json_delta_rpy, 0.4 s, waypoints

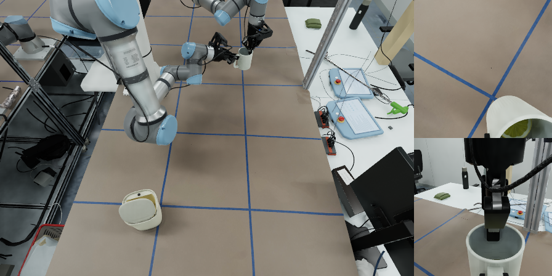R 531 -42 235, 79 45 -42, 49 -87 -1, 22. L 616 3 232, 0 0 -100, -87 -50 0, 6. Camera 437 -1115 1020, -4 56 -83, 100 5 -1

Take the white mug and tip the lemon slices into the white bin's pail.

{"right": {"position": {"x": 0.1, "y": -0.6, "z": 0.1}, "rotation": {"roll": -0.1, "pitch": 0.0, "yaw": 0.0}, "grip": 0.00}, "left": {"position": {"x": -0.1, "y": -0.1, "z": 0.0}, "rotation": {"roll": -0.1, "pitch": 0.0, "yaw": 0.0}, "grip": 0.05}}
